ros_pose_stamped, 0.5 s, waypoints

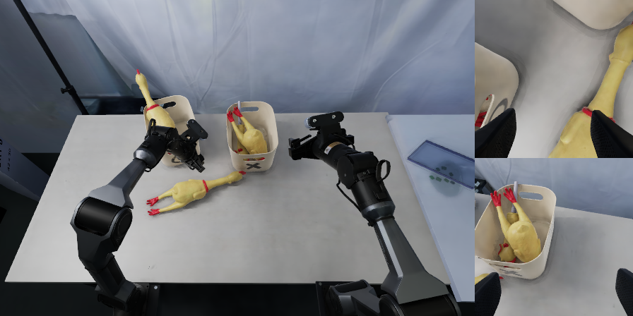R 366 -207 327, 77 21 -60, 26 -97 0, 99. L 420 139 155, 32 -20 -93, -74 -66 -11, 59. Camera -85 -30 929, 54 3 -84, 1 -100 -2
right_pose: {position: {x: 0.3664, y: -0.2071, z: 0.3268}, orientation: {x: -0.887, y: -0.116, z: -0.443, w: 0.059}}
right_gripper: {position: 0.0992}
left_pose: {position: {x: 0.4205, y: 0.1393, z: 0.1549}, orientation: {x: 0.890, y: -0.413, z: 0.190, w: 0.024}}
left_gripper: {position: 0.0594}

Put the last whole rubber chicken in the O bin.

right_pose: {position: {x: 0.3664, y: -0.2070, z: 0.3268}, orientation: {x: -0.887, y: -0.117, z: -0.442, w: 0.059}}
right_gripper: {position: 0.0996}
left_pose: {position: {x: 0.3833, y: 0.1105, z: 0.1113}, orientation: {x: 0.835, y: -0.532, z: 0.122, w: 0.072}}
left_gripper: {position: 0.0603}
